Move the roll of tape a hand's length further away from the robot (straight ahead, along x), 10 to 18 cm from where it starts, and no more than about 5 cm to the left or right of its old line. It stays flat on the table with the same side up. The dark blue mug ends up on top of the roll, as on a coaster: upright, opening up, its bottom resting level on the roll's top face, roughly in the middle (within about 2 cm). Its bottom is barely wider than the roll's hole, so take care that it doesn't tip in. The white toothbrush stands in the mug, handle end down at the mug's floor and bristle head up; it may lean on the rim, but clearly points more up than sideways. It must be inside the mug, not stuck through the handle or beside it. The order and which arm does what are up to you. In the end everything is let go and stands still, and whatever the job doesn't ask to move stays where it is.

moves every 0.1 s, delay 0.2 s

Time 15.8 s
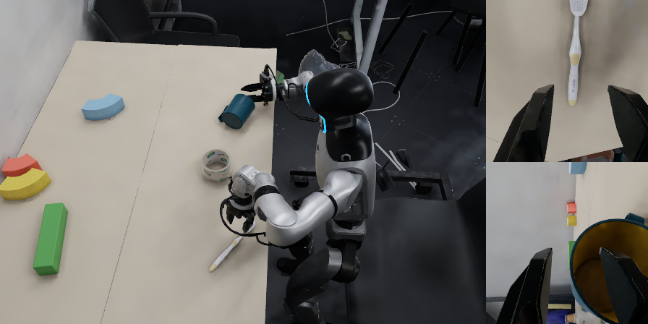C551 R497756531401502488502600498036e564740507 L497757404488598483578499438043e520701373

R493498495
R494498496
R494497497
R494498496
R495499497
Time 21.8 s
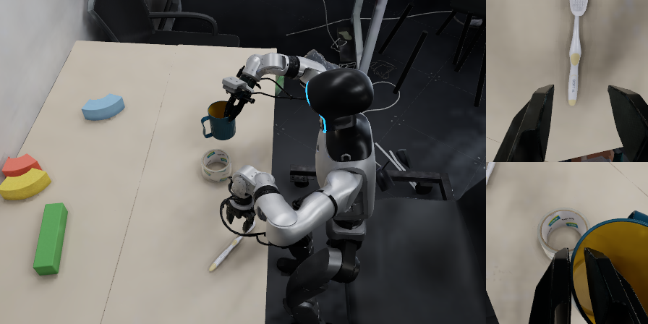C551 R487736482453557433420505560012e552719514 L497757404488598483578499438043e520701373

hold
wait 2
R498500485501500501490
R496500470502499501490
R498502469
R500506467
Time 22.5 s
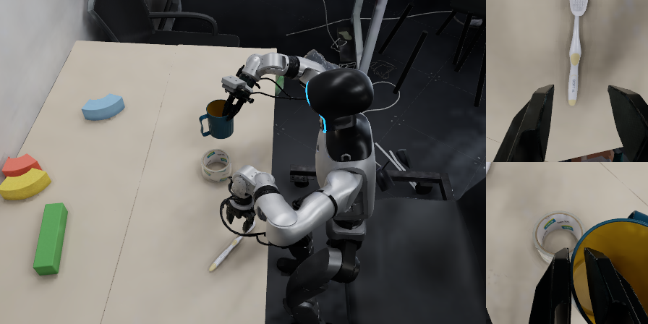C551 R485735480450557434420501561012e550719514 L497757404488598483578499438043e520701373

R499507467501499498490
R500504468
R501507474502498498490
R501507478
R501506479
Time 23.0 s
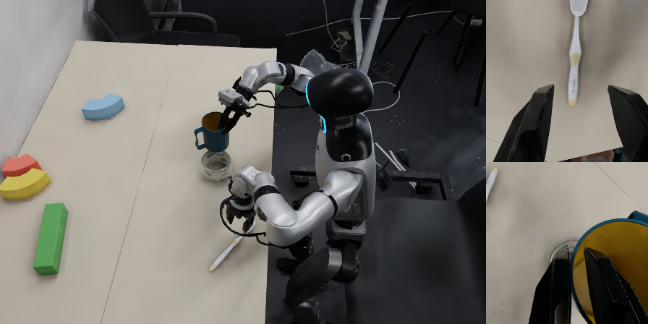C551 R484735467451557434419499559012e543722511 L497757404488598483578499438043e520701373

R502506484501499499490
R502507487
R502508489
R502507489
R502506491
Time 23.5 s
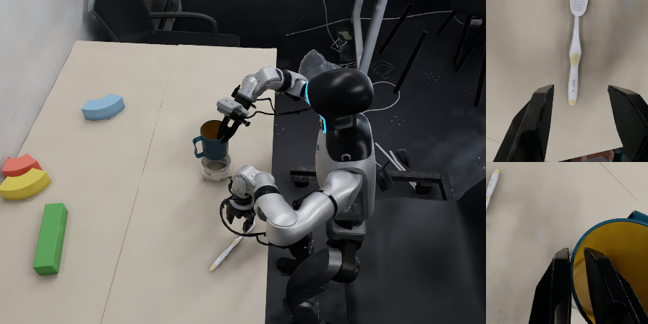C551 R483737460451558435419498559012e539724508 L497757404488598483578499438043e520701373

R502507494
R502507495
R502508496
R502507496
R502506497
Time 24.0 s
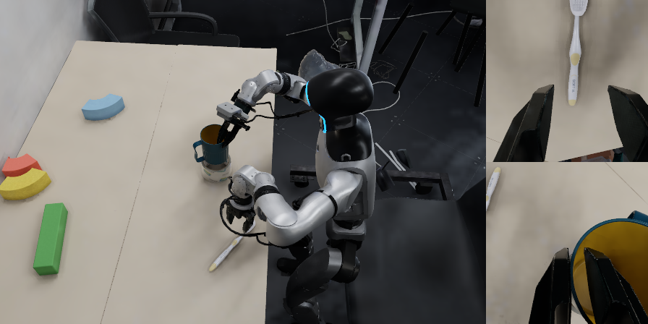C551 R483739458452558435419499559012e538726507 L497757404488598483578499438043e520701373

R502504497
R502503497
R501502497
R501502497
R501502498
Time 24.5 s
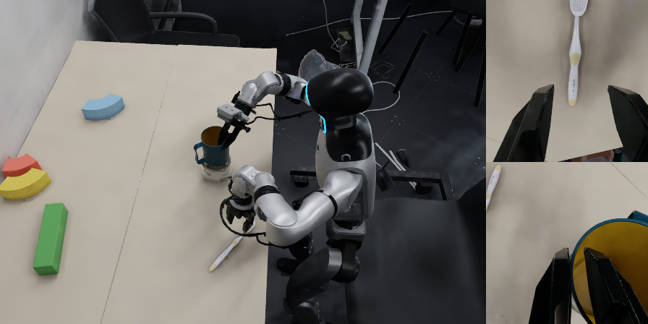C551 R483740458452558434419499559012e539726507 L497757404488598483578499438043e520701373

hold
hold
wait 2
R500502500
R500504500
R500505500
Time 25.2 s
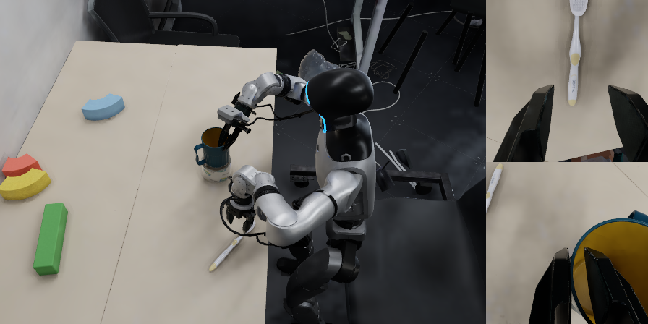C551 R484741458453558434418499558012e539727507 L497757404488598483578499438043e520701373

R500507500
R500500500500500500490
R500500500
hold
hold
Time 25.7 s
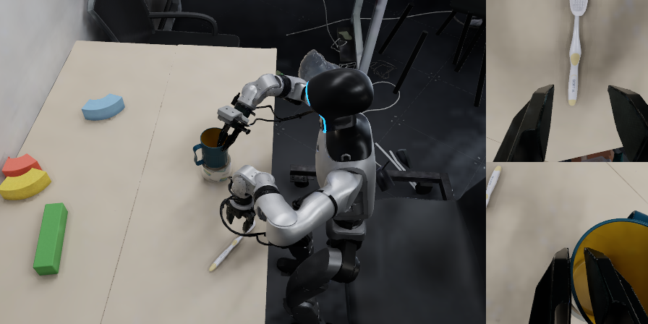C551 R483741457451557434418497558012e539727507 L497757404488598483578499438043e520701373

hold
R501501500500500500521 L498512499500500500491
R501501500500500500521 L496524497500500500491
R501500500500500500516 L494531496500501500489
L492530496499501502493
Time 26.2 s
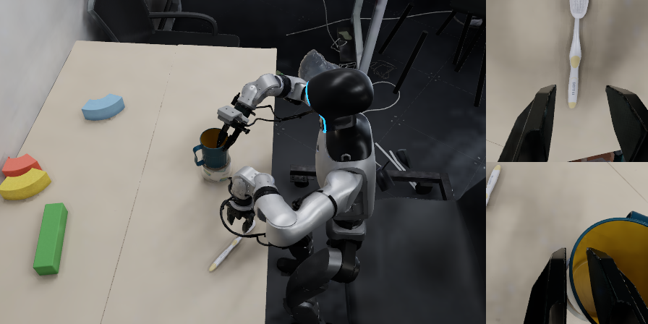C551 R483741458451557434418497558022e539727507 L497760404489598483578498438037e519702373

R501492502 L494527497
R502484503 L495524497
R507477508498500500505 L496519497
R510475512496500500505 L496515498
R516475519493500502515 L497509499
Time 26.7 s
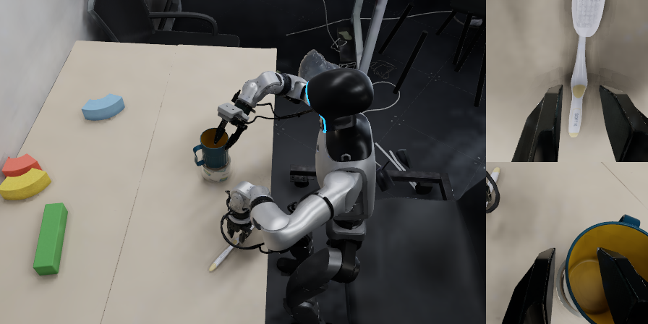C551 R483738459450557435419497558032e539726508 L495773402489598483578498438029e517708374

R520477524490500504513 L498506499
R517481519491500504507 L499505499
R517479519492500506511 L499505499
R519481523492500506510 L500504499
R520485526492500505505 L501505499
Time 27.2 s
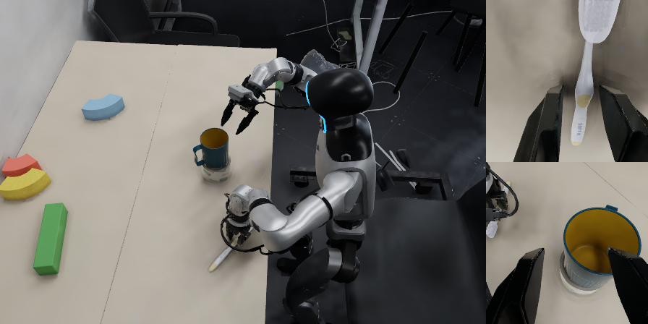C551 R490730468448549430420501560050e549724512 L495775402488598483578499438028e517710375

R517484523495500506500 L501505499
R512487521497500506500 L500504498
R510492518498501504500 L501504498
R508494515499501503500 L501505499
R507496512 L501505499
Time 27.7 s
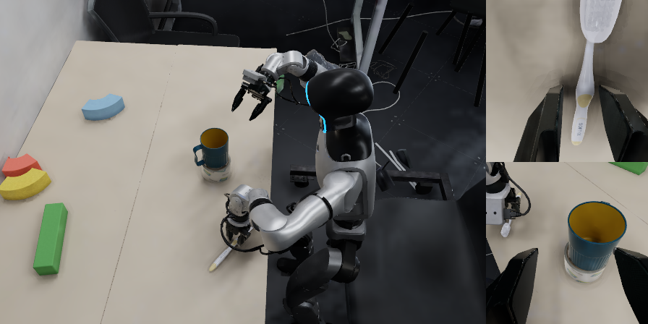C551 R498725477446539426420503560057e560726514 L494775402488598483578499438028e517710375

R505498509499500501500 L501504498
R504499508 L501504498
R504500508 L501505499
R504501508 L501504499
R504501508 L501504498
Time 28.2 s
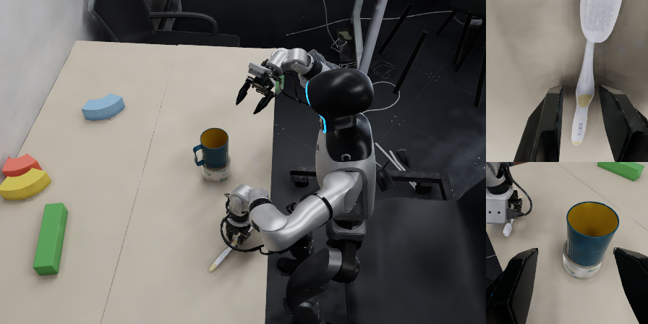C551 R501723481445536425420502560057e564727514 L494775402488598483578499438028e517710375

R504501507 L501505498
R502501505 L501505499
R501501504 L501504498
R500502503 L501504498
R500502502 L501505498
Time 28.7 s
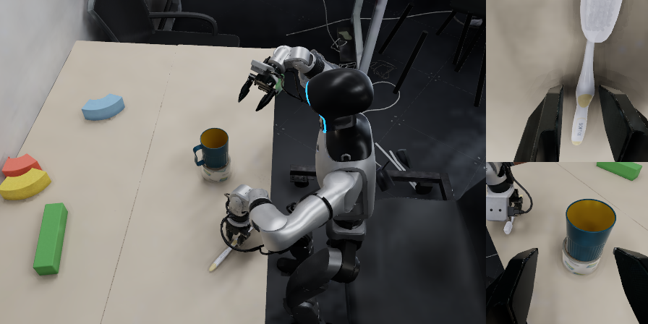C551 R502723483445536425420502560057e565726514 L494775402488598483578499438028e517710375

R500502502 L501505498
R500503502 L501504498
R500502501 L501504498
L501504499
L501505499
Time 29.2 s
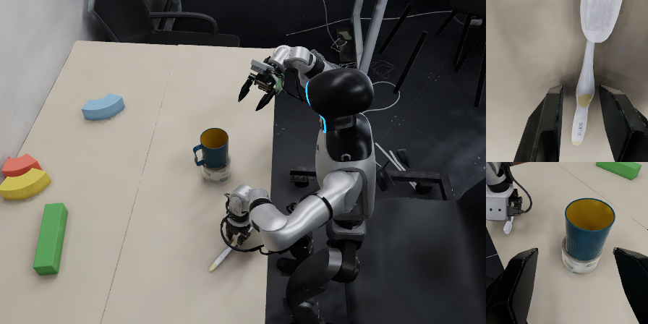C551 R502723483444536425420502560057e566726514 L494775402488598483578499438028e517710375

L501504498
L501503498500501499472
L501501498500501499472
L503501498499501498485
L503501498499500499488
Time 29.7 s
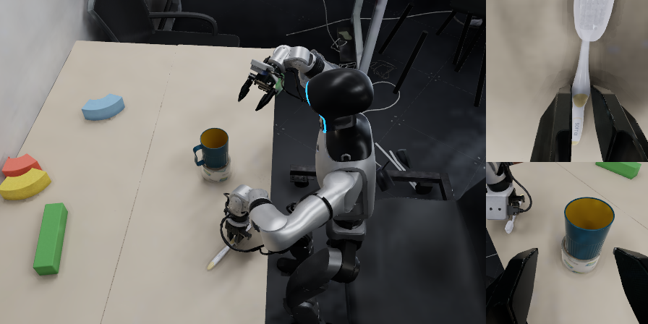C551 R502723484444536425420502560057e566726514 L494775403486598484578500438014e517710375

L503488499501499499488
L503475500503499498488
L501462507508499497490
L501457514511499496490
L500453520515497494490
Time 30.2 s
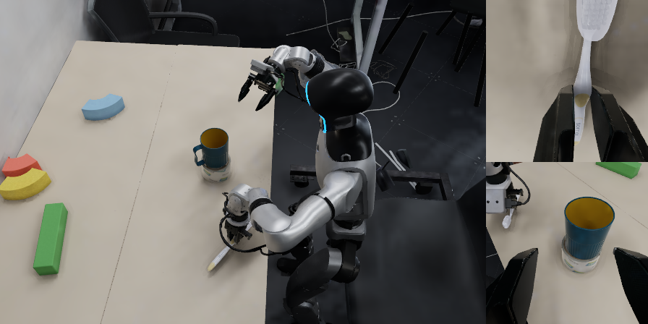C551 R502723484444537425420502560057e566726514 L494770401488598485580500440013e519707373

L499450525518496493490
L498447527520494493490
L498445528521494493490
L497446529521494493490
L496448530521494493490
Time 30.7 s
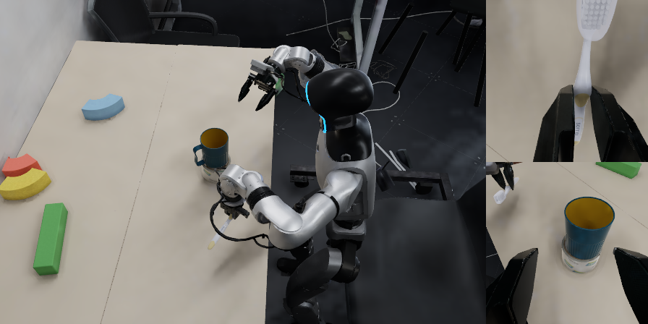C551 R502723484444537425420502560057e566726514 L493749410497600507584507446013e521700371

L496452532521494493490
L496455533522493493490
L496457534522493493490
L495457534521493493490
L495457534521493494490
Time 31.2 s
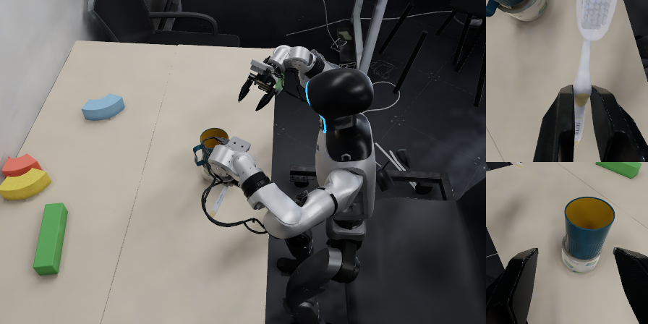C551 R502723484444537425420502560057e566726514 L491729424505593537590512458013e519696375

L495457533521492494490
L495457533522492494490e497488515
L495458535522493493490e497488517
L494467537521493493490
L493477538519493493490
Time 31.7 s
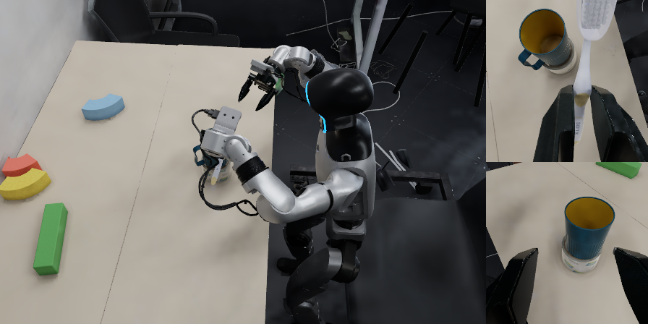C551 R502723484444537425420502560057e566726514 L489712439507577564595514472013e516693382

L495483528515495495490
L495489529514495496490
L495493534514495496490
L496495536514496496490
L496494530513496496490
